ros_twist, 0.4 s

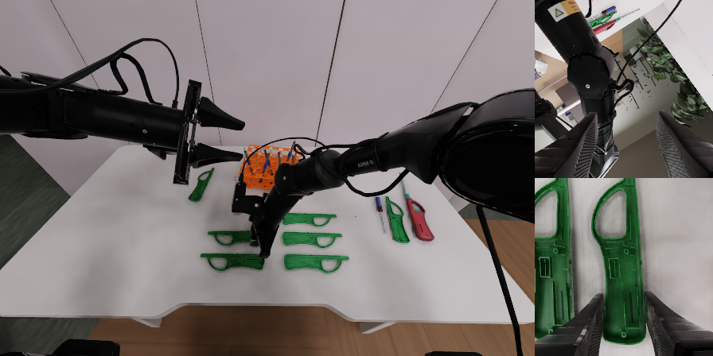R 275 37 17, -1 37 -93, 100 0 -1, 34. L 287 58 300, 19 -93 -33, 86 -1 51, 48. Camera 22 2 479, 71 1 -70, 2 -100 1

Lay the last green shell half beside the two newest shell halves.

right_twist: {linear: {x: 0.001, y: 0.000, z: 0.000}, angular: {x: 0.01, y: 0.00, z: -0.02}}
right_gripper: {position: 0.046}
left_twist: {linear: {x: 0.000, y: 0.000, z: 0.000}, angular: {x: 0.00, y: 0.00, z: 0.00}}
left_gripper: {position: 0.049}
